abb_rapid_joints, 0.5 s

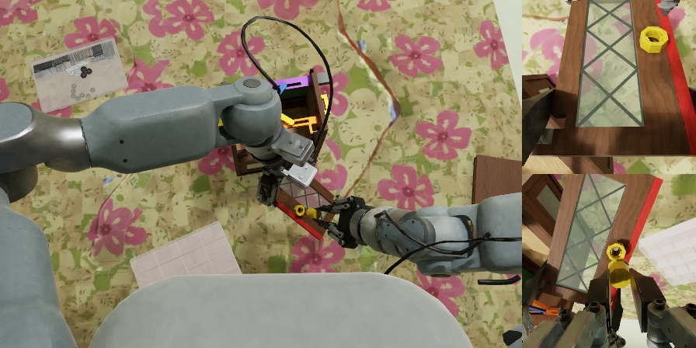R joints 30 30 -123 129 -134 14 -18, 264 -108 250, 29 50 -82, -95 23 -20, 17. L joints 0 -66 66 -91 -6 31 60, 329 -58 212, -19 -25 -95, -85 53 3, 97. Camera 97 6 1200, 26 0 -97, -2 -100 0
T_ROB_R: MoveAbsJ [30.1,30.3,-123.0,129.2,-134.0,14.5,-18.0], vmax, fine, tool0;
T_ROB_R: g_MoveTo 17.4;
T_ROB_L: MoveAbsJ [-0.4,-65.8,65.8,-91.2,-6.3,31.2,60.3], vmax, fine, tool0;
T_ROB_L: g_MoveTo 97.1;

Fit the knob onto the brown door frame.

T_ROB_R: MoveAbsJ [26.0,33.9,-120.5,126.0,-132.5,13.3,-19.8], vmax, fine, tool0;
T_ROB_R: g_MoveTo 15.6;
T_ROB_L: MoveAbsJ [-0.4,-65.7,65.8,-91.2,-6.4,31.2,60.4], vmax, fine, tool0;
T_ROB_L: g_MoveTo 56.4;
